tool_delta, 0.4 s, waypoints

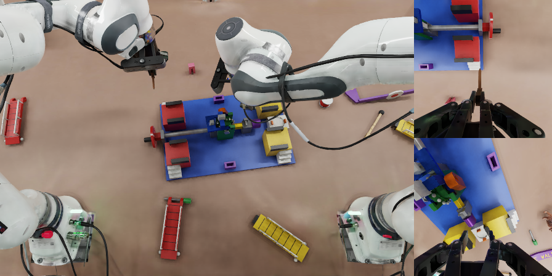R 153 862 461, 30 95 -4, 28 -5 96, 41. L -193 820 554, 0 100 1, -99 0 -12, 9. Camera 1027, -1 94 35, 100 1 0

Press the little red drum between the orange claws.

R416539540506509536511 L539419514500500498491
